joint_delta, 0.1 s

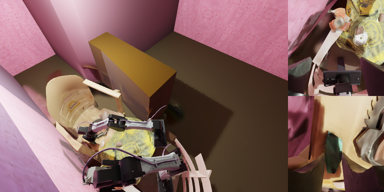R joints -3 173 136 -31 -2 27, 579 -164 49, 39 1 -92, -45 -87 -20, 28. L joints 11 85 111 -88 6 9, 272 187 545, 49 -2 -87, 0 -100 2, 87. Camera 136 265 1327, -3 -58 -82, -100 5 0

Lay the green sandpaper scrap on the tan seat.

R502517532501484497481
